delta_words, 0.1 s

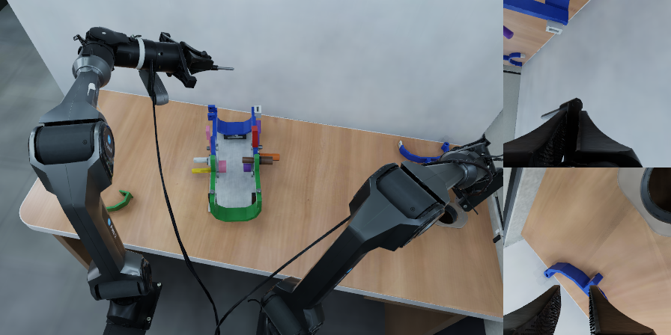R 465 734 516, 28 80 53, -73 54 -42, 25. L -95 555 662, 79 46 40, -45 0 89, 11. Camera 807, 1 82 57, 100 -1 0

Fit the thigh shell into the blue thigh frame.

R left 4 down 8 near 2 tipaway 4 cw 7 tipleft 11 open 1 L tipaway 0 close 11
